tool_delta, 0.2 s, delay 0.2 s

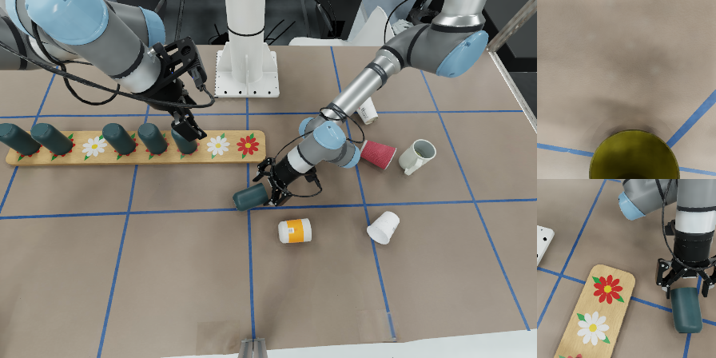R -141 482 363, 32 93 16, 35 4 -94, 88. L 7 763 296, -60 76 -25, 39 0 -92, 88. Camera 810, 4 91 41, 100 -5 0

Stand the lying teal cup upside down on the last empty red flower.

R500500500500500500499 L508538393500521500499
